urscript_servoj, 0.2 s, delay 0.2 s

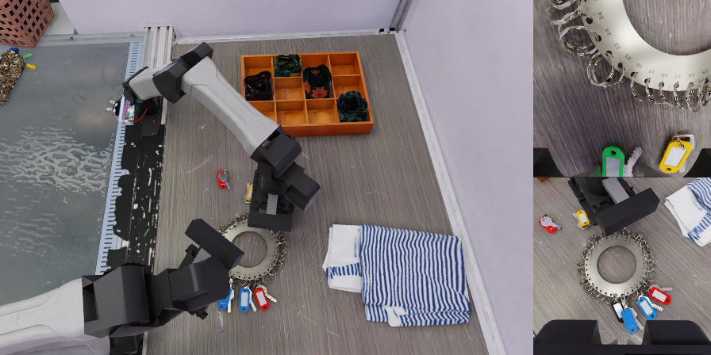R joints 12 56 51 -57 -20 -31, 189 -231 137, 37 41 -83, 74 -67 -1, 10. L joints -45 139 119 -73 0 56, 335 26 13, -4 3 -100, -98 19 4, 46. Camera 291 -361 832, 3 45 -89, 100 -7 0
servoj([0.2027, 0.9748, 0.8923, -1.0027, -0.3411, -0.5471]) # right
rq_move(220) # right
servoj([-0.7774, 2.4290, 2.0848, -1.2717, 0.0007, 0.9830]) # left
rq_move(95) # left

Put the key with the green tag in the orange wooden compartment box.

servoj([0.1974, 0.9755, 0.8967, -1.0012, -0.3493, -0.5528]) # right
rq_move(215) # right
servoj([-0.7717, 2.4237, 2.0557, -1.2332, 0.0020, 0.9872]) # left
rq_move(103) # left
